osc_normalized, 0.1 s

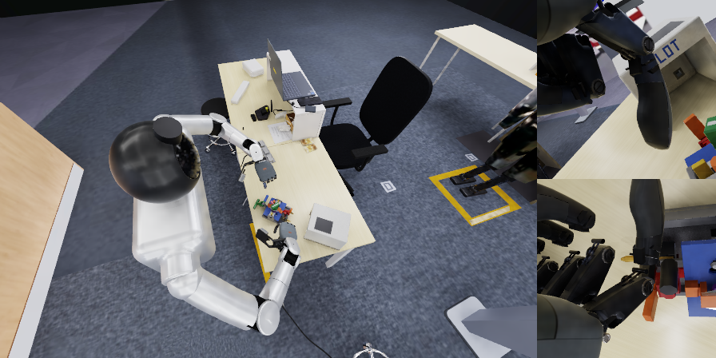R 322 -159 71, -31 13 -94, 40 92 0, 38, tips 22 90 51, 6 152 133, -22 87 78, -43 102 82, -63 120 75. L 354 103 154, 18 -12 -98, -5 99 -13, 36, tips 20 -59 61, 15 -141 138, -18 -101 59, -38 -117 63, -56 -130 67. Camera 177 -462 1081, 19 52 -83, 94 -34 0

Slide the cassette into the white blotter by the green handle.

[0.000, 0.000, 0.000, 0.000, 0.000, 0.000, 0.22, 0.000, 0.000, 0.000, 0.000, 0.000, 0.000, 0.000, 0.000, 0.000, 0.000, 0.000, 0.000, 0.000, 0.000, 0.000, -0.006, 0.021, 0.007, -0.016, -0.015, -0.010, 0.14, 0.000, 0.000, 0.000, 0.000, 0.000, 0.000, 0.000, 0.000, 0.000, 0.000, 0.000, 0.000, 0.000, 0.000, 0.000]
